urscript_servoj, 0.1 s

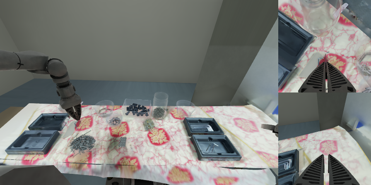R joints -139 -33 65 -138 86 -56 -28, 112 -572 137, 71 -28 -65, -37 -93 0, 12. L joints -17 58 125 -70 -175 41 61, 274 404 39, 0 0 -100, 62 -79 0, 1. Base. Camera -233 26 557, 84 -1 -54, -1 -100 0
servoj([-2.4251, -0.5748, 1.1272, -2.4157, 1.4978, -0.9824, -0.4935]) # right
rq_move(228) # right
servoj([-0.2947, 1.0141, 2.1815, -1.2145, -3.0541, 0.7209, 1.0595]) # left
rq_move(252) # left
set_base([0.000, 0.000, 0.0000])

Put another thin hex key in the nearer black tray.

rq_move(227) # right
servoj([-0.3124, 1.0270, 2.1769, -1.2311, -3.0230, 0.7657, 1.0418]) # left
rq_move(251) # left
set_base([0.000, 0.000, 0.0003])
